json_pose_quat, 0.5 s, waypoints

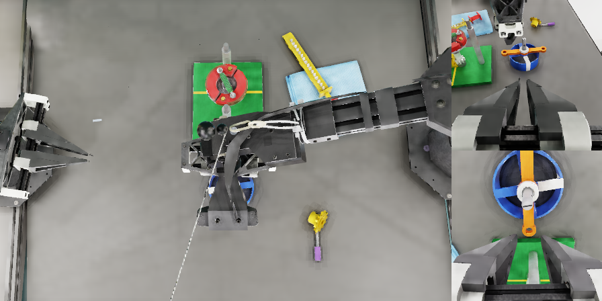R -35 -5 96, 0 -1 -100, 1 100 -1, 23. L -39 225 212, -14 -92 -36, -99 15 1, 5. Camera -152 -14 805, 20 2 -98, -1 -100 -3
{"right": {"position": [-0.035, -0.005, 0.096], "rotation": [0.001, -0.004, -1.000, 0.007], "gripper": 0.023}, "left": {"position": [-0.039, 0.225, 0.212], "rotation": [0.430, 0.541, -0.623, 0.367], "gripper": 0.005}}

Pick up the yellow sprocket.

{"right": {"position": [-0.054, -0.065, 0.091], "rotation": [-0.074, 0.044, -0.996, 0.022], "gripper": 0.030}, "left": {"rotation": [0.429, 0.541, -0.623, 0.367], "gripper": 0.004}}
